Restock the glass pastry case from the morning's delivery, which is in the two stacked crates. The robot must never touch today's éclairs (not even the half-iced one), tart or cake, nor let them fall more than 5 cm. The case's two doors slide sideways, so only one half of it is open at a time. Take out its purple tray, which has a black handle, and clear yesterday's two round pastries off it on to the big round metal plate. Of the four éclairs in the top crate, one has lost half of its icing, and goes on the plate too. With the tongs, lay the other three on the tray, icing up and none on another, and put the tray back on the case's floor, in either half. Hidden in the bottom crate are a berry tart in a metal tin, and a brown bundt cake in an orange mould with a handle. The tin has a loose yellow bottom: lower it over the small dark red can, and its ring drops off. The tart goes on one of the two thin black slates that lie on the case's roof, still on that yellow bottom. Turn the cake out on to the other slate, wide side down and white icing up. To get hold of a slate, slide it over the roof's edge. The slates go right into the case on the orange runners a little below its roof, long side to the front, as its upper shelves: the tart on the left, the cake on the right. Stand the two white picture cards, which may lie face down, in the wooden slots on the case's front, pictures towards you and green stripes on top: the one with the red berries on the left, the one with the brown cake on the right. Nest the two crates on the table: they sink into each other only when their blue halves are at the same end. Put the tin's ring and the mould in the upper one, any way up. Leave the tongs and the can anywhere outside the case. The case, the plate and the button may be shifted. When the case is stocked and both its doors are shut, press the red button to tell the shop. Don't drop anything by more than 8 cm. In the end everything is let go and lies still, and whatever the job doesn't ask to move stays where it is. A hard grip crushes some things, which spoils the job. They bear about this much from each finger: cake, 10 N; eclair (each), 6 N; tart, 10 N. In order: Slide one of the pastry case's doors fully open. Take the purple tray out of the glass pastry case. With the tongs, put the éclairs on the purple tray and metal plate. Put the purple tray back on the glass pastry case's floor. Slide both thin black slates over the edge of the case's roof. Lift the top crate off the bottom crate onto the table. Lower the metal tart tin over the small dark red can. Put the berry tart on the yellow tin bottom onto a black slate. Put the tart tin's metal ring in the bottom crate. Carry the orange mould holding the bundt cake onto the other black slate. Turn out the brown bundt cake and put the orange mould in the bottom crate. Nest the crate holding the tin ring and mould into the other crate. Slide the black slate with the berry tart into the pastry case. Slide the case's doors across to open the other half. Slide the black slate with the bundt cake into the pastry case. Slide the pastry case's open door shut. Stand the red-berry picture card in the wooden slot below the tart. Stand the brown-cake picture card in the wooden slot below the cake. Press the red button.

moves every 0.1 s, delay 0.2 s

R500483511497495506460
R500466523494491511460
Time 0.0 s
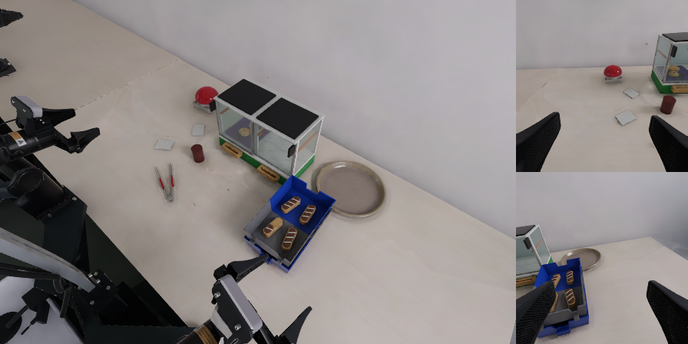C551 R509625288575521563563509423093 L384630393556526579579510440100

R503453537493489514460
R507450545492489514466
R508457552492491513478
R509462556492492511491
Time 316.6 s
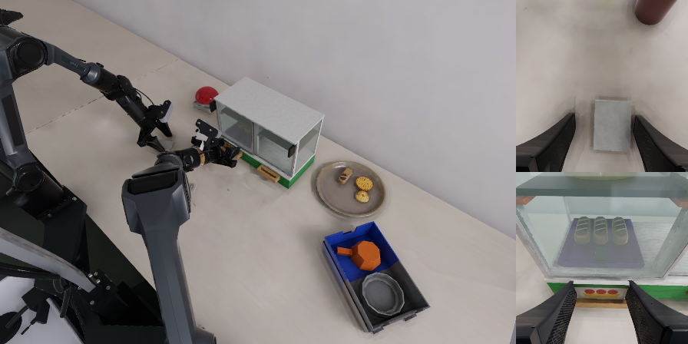C551 R476664404555545570578500438053 L420678419536593496485502401065

L500502495
L500502495
L500501496
L500501497
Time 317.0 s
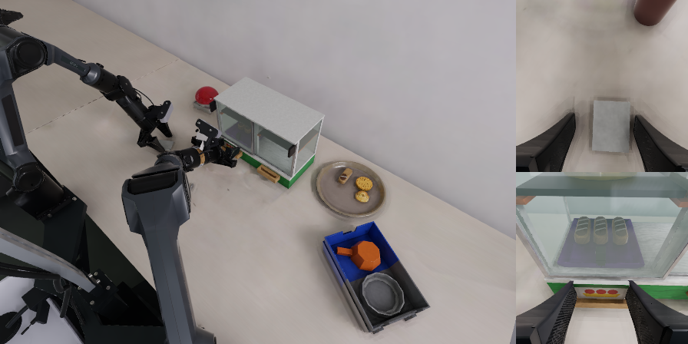C551 R476664404555545570578500438053 L420678419537593496485502401065

L499501497
L499501498
L499501498
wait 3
L499501499500499500495
L499501499500499500495
L499501500500499500490
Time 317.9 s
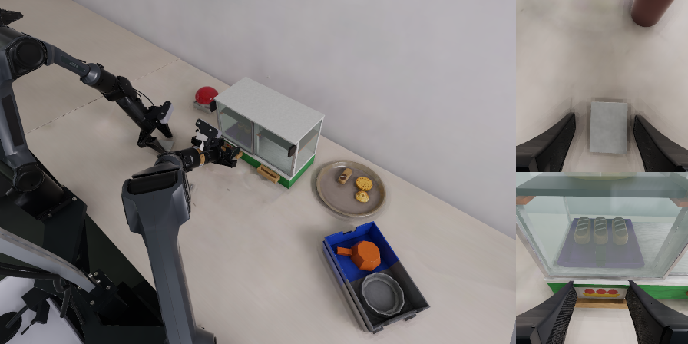C551 R476664404555545570578500438053 L420678418537593496485501401062

L500501501500500500490
L500501501500500500490
L500501501500500500490
L500501501500500500490
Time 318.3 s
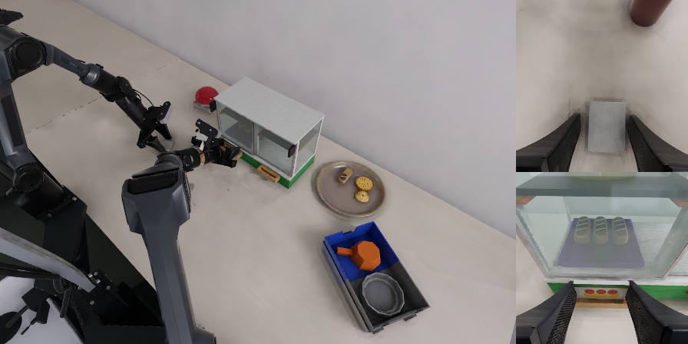C551 R476664404555545570578500438053 L420678418537593496485502401048

L500500501499500500490
L500501500499500500490
L500501500499500500490
L500500500499500500495
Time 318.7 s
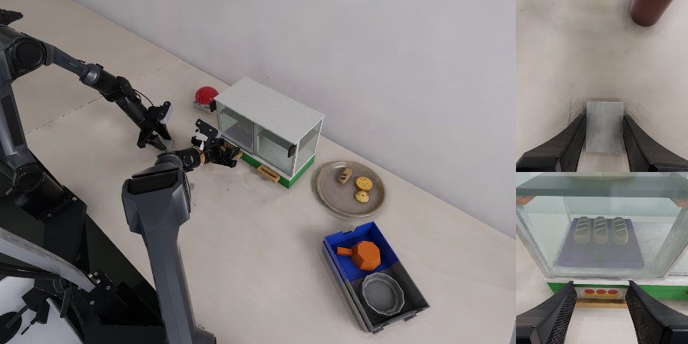C551 R476664404555545570578500438053 L420678418537593496485502401039

L500500500499500500495
L500500500499500500495
L500500500500500500505
hold
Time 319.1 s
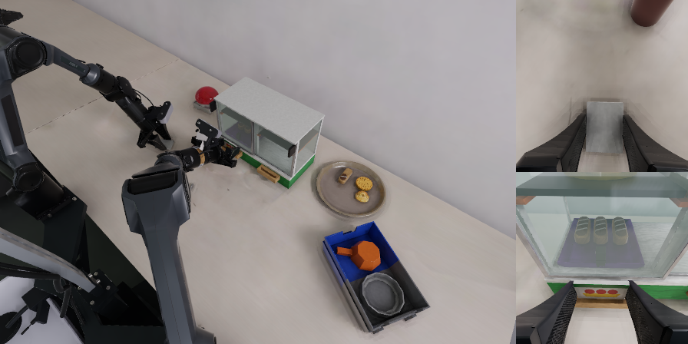C551 R476664404555545570578500438053 L420678418537593496485502401039

hold
R500500500500500500522
R500500499500500500522
R500500500500500500514
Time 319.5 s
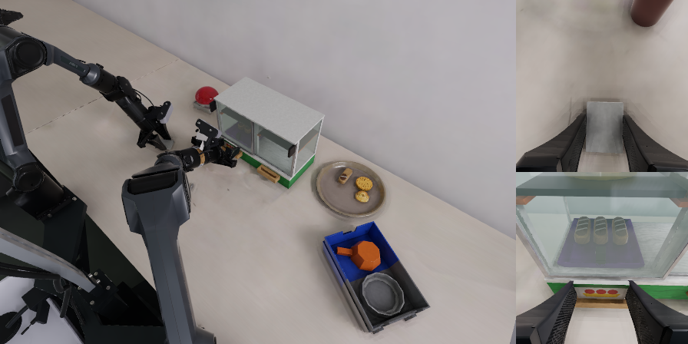C551 R476664404555545570578500438067 L420678418537593496485502401039

R501500500
hold
hold
hold
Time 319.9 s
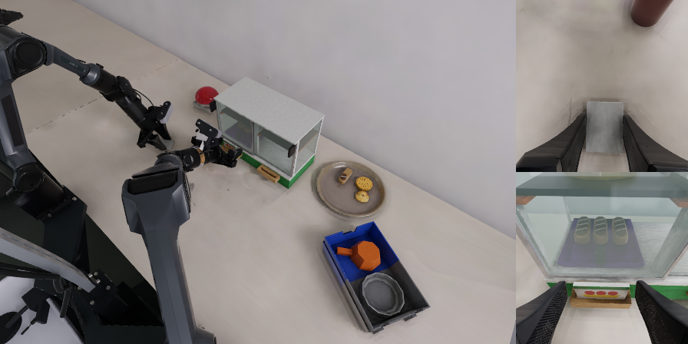C551 R476664404555545570578500438074 L420678418537593496485502401039

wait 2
R493492490
R487484481
R496475475
R506468474501500499500
R514470477
R521460483505499495500 L502485499499498500500
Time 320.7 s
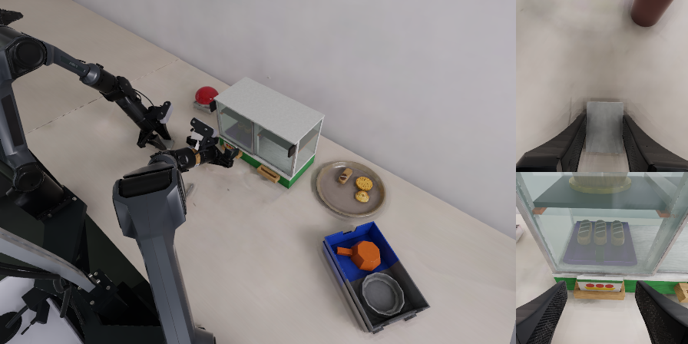C551 R474655397554545571579500439074 L420678418537593496485502401039

R525449489508496491500 L504470498499497499500
R525439492511493488500 L514459492496491497500
R523433493513492486500 L524451489495485493500
R517440493513492487500 L529454489495482492500
